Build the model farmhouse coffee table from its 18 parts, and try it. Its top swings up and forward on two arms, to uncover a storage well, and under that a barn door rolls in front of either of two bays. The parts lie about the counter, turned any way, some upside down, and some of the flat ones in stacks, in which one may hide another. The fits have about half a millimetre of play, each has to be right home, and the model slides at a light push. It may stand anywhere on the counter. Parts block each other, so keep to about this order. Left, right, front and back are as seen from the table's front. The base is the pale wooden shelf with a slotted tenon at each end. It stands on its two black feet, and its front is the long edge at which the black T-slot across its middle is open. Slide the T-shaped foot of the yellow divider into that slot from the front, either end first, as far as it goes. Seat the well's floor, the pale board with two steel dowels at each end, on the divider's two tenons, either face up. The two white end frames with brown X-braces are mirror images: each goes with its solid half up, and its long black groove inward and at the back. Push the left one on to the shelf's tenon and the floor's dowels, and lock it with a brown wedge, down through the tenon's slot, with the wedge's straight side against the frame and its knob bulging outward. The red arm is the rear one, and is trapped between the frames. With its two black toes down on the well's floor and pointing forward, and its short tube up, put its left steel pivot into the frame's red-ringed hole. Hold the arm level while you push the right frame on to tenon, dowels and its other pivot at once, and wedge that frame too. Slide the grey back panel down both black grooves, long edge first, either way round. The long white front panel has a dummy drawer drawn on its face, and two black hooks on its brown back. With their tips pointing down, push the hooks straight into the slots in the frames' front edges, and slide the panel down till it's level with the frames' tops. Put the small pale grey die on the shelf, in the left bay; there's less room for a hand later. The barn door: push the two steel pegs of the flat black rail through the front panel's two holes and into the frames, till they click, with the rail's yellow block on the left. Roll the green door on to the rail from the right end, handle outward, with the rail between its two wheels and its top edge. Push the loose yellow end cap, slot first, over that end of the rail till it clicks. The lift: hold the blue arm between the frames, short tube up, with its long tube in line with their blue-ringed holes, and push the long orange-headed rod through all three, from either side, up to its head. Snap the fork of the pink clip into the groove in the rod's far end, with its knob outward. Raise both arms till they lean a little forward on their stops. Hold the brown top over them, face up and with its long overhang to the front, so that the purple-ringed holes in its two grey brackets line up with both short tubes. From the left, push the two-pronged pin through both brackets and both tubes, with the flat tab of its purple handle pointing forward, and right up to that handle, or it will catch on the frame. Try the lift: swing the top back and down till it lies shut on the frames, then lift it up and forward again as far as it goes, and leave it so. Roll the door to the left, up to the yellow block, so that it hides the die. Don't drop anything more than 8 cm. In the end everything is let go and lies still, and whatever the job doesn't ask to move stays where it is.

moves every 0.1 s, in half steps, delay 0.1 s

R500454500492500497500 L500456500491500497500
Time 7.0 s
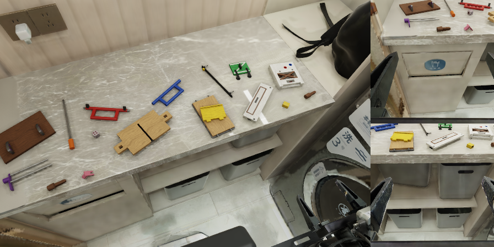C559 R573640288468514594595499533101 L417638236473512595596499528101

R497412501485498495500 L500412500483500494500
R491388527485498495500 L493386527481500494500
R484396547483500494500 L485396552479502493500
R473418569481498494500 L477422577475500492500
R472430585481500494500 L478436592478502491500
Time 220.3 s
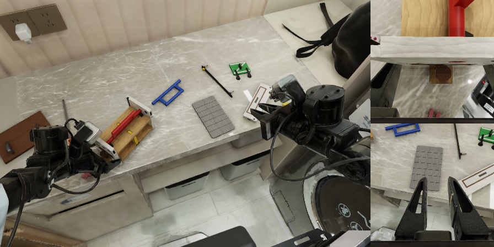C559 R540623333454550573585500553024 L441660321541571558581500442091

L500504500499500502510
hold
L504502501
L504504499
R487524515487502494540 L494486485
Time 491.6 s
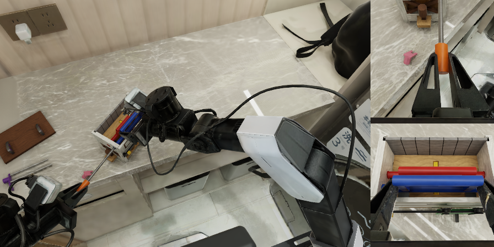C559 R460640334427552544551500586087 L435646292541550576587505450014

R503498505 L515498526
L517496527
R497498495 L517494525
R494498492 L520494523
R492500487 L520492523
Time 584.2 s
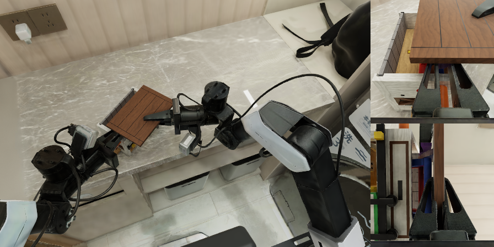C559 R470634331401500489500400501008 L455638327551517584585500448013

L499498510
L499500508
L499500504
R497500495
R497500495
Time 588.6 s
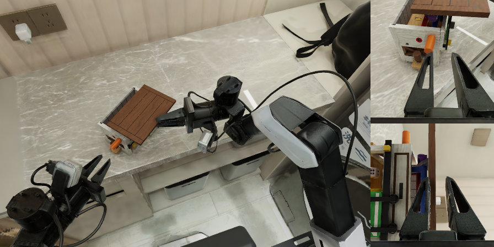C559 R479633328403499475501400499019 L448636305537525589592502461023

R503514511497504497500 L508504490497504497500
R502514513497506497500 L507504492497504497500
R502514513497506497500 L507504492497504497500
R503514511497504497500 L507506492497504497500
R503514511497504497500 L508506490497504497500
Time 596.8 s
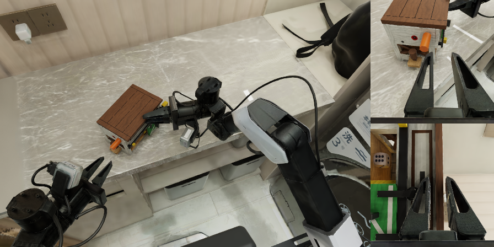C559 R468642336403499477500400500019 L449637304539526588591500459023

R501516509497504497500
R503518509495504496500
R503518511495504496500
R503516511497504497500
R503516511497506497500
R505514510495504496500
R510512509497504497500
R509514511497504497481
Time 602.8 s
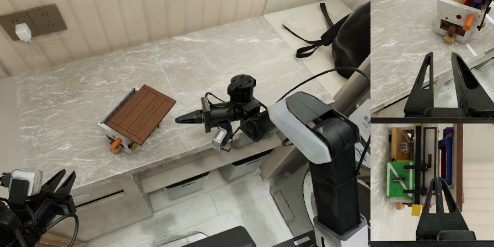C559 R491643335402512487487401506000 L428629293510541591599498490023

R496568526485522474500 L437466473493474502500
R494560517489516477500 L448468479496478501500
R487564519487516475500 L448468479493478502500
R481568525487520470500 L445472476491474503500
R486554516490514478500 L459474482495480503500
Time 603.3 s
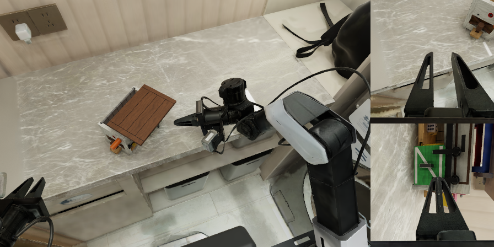C559 R488655341405530501470406517000 L415624287491550586599500510023

R484540516492508487500 L483482494500492500500
R480536521493508489500 L494492500
R479536520493508489500 L497496501
R484534518492506491500
R491528514494506492500
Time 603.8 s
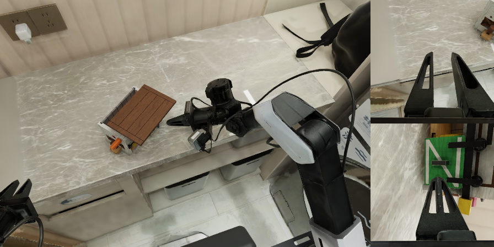C559 R482659344407536504466408520000 L413623286488550586599500514023

R496524513496506492500
R494522511496504494500
R492522512496504494500
R494524513496504494500
R492522512496502494500
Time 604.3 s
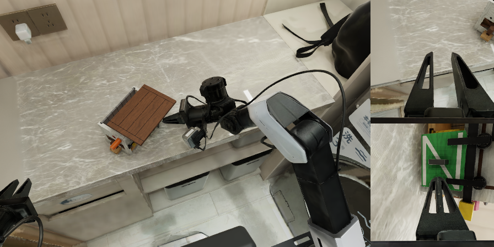C559 R479659346407536505465408520000 L413622286488550586599500514023

R496520511496504494500
R502520507496504494500
R505522504496504494500
R505522504496504494500
R505522504496504494500
R507522504496504494500
R507522504496504494500
R506522506496504494500
R506522506496504494500
R507522504496504494500
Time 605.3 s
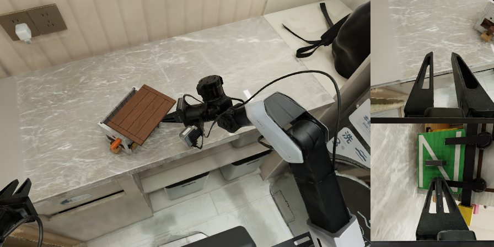C559 R478659347407536504465408520000 L413622286488550586599500514023

R507522504496504494500
R507522504496504494500
R507522504496504494500
R507522504496504494500
R503520499495504496500
R499512491
R494506485
R490504484
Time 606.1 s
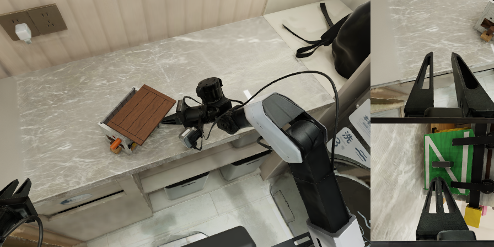C559 R477662345408538505464410523000 L413622286488550586599500514023

R489502482
R489502477
R485502474
R483502473
R484500472
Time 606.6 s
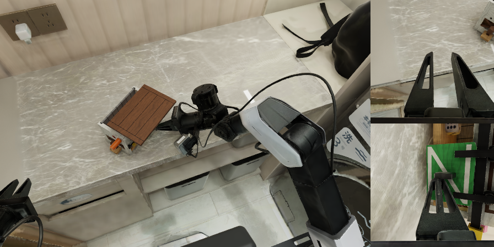C559 R474662340408538505464410523000 L413622286488550586599500514023

R484500472
R483502473
R483502473
R490502484
R492500487503500499500
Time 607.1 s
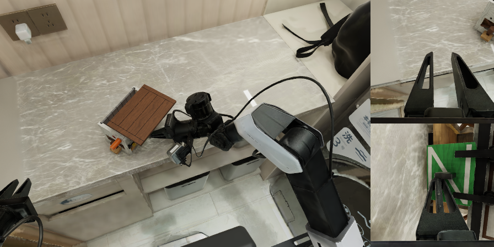C559 R470662333408538504464410523000 L413622286488550586599500514023

R494500487
R490500484
R495500490
R496502492
R496502492
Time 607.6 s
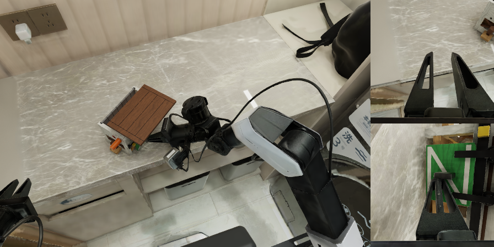C559 R468662331408538505463410522000 L413622286488550586599500514023

R493502489
R493502489
R496500494
hold
hold
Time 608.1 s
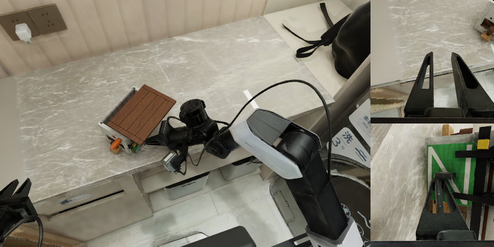C559 R467662329408538505463410522000 L413622286488550586599500514023

hold
hold
hold
hold
R522502497
R542500495
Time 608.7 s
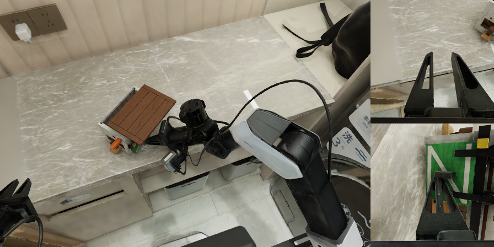C559 R468662328408539505463410522000 L413622286488550586599500514023

R556500485
R558500477
R557502466
R557502466
R546500475492510504500
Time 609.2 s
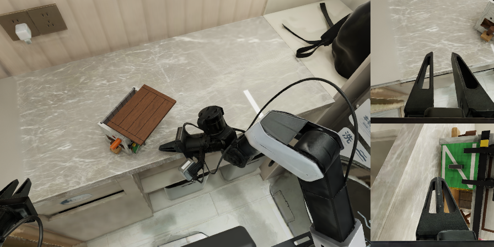C559 R481662322408539505463410523000 L413622286488550586599500514023

R535498484483520507500
R531496489480524508500
R532492494478526510500
R536486499477528511500
R539482502477528511500
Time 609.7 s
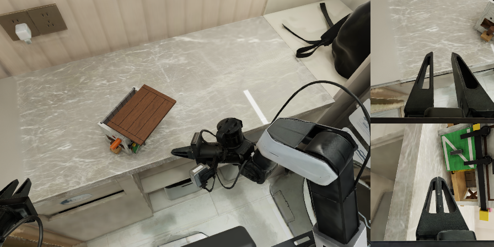C559 R489660320407533519479414546000 L413622286488550586599500514023

R543478504478528510500
R544474506480528510500
R546468509479528512500
R549468510477528511500
R551466511478528510500
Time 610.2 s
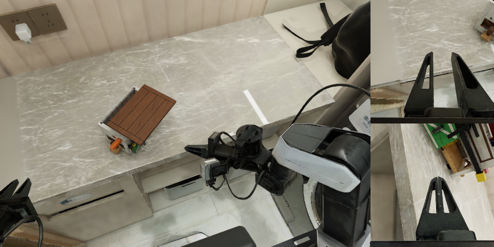C559 R499653321411529535502425567000 L413622286488550586599500514023

R553464513478530510500
R553464513478530510500
R553462513478528510500
R554460516477528511500
R553456518479530512500
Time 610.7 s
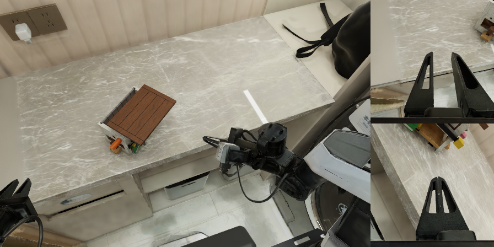C559 R512644325419530551527443577000 L413622286488550586599500514023

R553458518480530510500
R551456517477528511500
R551456519477528511500
R549456518480530510500
R547458518480530510500
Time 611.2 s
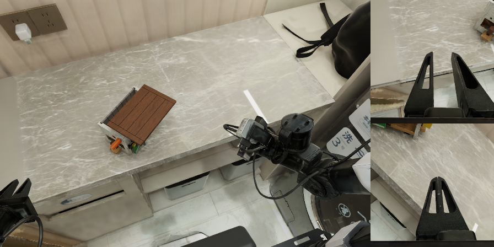C559 R525635328431536563552464577000 L413622286488550586599500514023

R545458517479528512500
R543462516479528512500
R541464516480530510500
R536468512478528510500
R532470511477528511500
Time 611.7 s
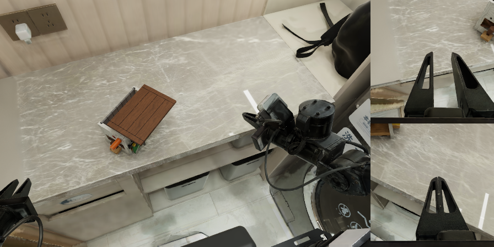C559 R535627331444544571574486566000 L413622286488550586599500514023

R528474509477528511500
R523478508478528510500
R513486504488516504500
R501492503
hold
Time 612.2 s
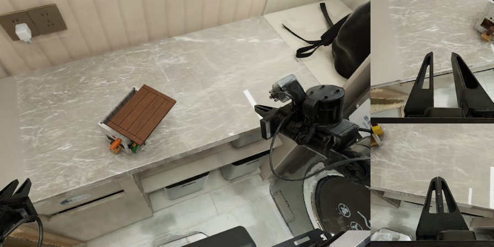C559 R540623333454550573585500553000 L413622286488550586599500514023

hold
hold
R500502500500498500540 L500500500500500500540
R500502500500498500540 L500500500500500500540
R500500500500500500540 L500500500500500500540
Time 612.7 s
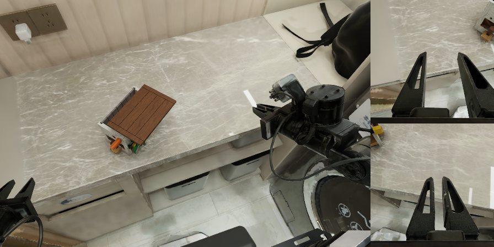C559 R539623333454550573585501553031 L413622286488550586599500514056

R500500500500500500540 L500500500500500500540
R502500501500500500540 L500502500500500500532
R502500501500502500540 L500500500500500500515
R502502501500502500525
R500502500500500500510
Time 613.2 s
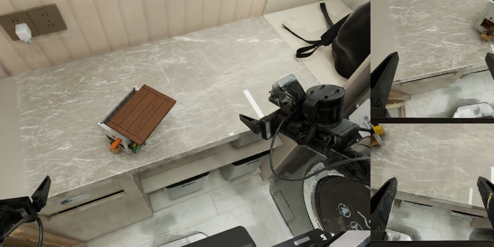C559 R540623333454550573585501553099 L413622286488550586599500514100

hold
hold
hold
hold
hold
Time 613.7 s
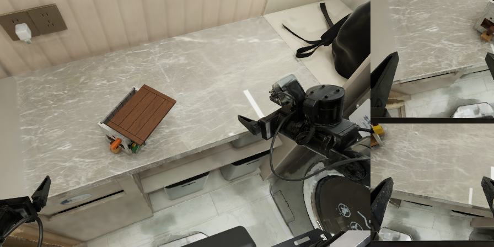C559 R540623333454550573585501553100 L413622286488550586599500514100

hold
hold
hold
hold
hold
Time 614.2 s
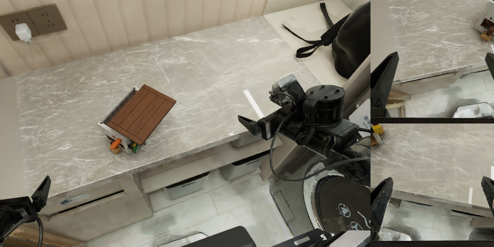C559 R540623333454550573585501553100 L413622286488550586599500514100

hold
hold
hold
hold
hold
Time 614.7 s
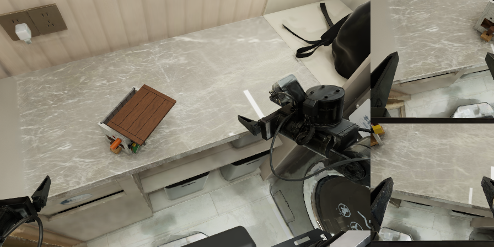C559 R540623333454550573585501553100 L413622286488550586599500514100

done
